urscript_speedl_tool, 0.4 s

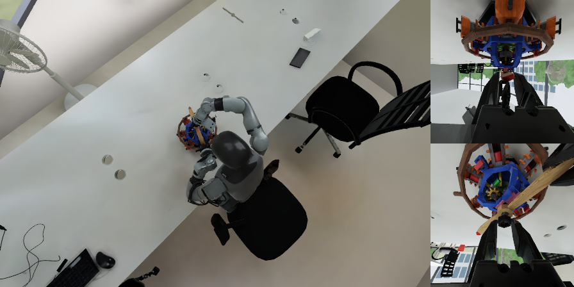R -106 1059 448, -23 96 13, -48 0 -88, 21. L -77 1091 361, -29 50 81, -94 0 -34, 22. Camera 1235, -1 95 30, 100 1 0

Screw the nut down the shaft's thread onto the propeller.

speedl(in_tool([-0.001, 0.003, 0.000, 0.18, -0.01, 0.67]), a=5) # right
rq_move(255) # right
speedl(in_tool([0.000, -0.001, 0.000, 0.01, 0.00, 0.00]), a=5) # left
rq_move(255) # left
